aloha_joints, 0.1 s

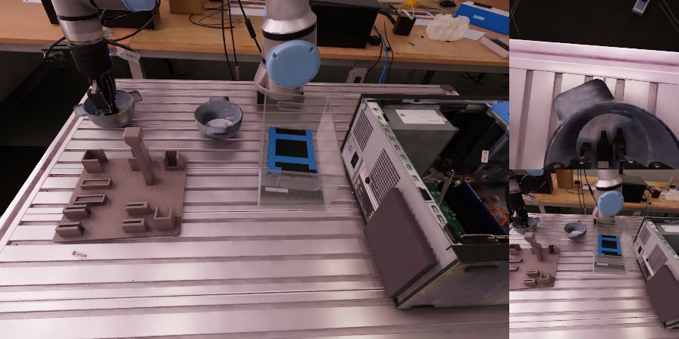R joints -1 -78 127 -139 -84 -188, 153 -447 30, 12 2 -99, -99 -10 -12, 27. Camera 760 -126 466, -68 6 -73, 4 100 5
[-0.018, -1.364, 2.217, -2.431, -1.468, -3.281, 0.31]

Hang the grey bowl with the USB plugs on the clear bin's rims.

[-0.021, -1.438, 2.184, -2.326, -1.468, -3.282, 0.30]
